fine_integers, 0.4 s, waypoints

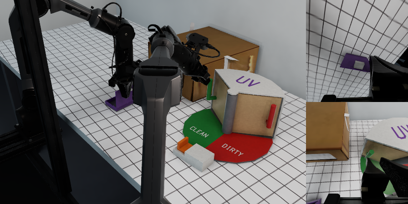R 455 39 152, 68 -7 -73, -8 -100 2, 29. L 269 203 83, -1 0 -100, -93 -38 1, 0. Camera -207 -587 626, 51 68 -53, 80 -60 0
45541,3868,15158,28786,-1088,11255,2905,26858,20296,8322,26061,-17494,-192,0

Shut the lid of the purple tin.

45791,4034,14577,28742,-1012,11302,3010,26629,20433,8191,26054,-17643,-284,0
